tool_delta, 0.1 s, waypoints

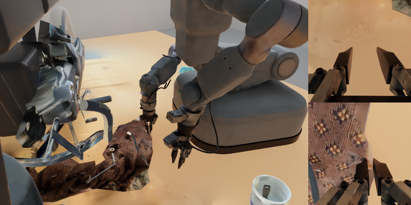R -28 782 1041, 0 100 -1, 96 1 27, 9. L 88 674 693, -17 98 -10, -54 0 84, 35. Camera 800, 0 49 87, 100 0 0

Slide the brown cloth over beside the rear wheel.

R511507500500500500491 L501501500500500500501
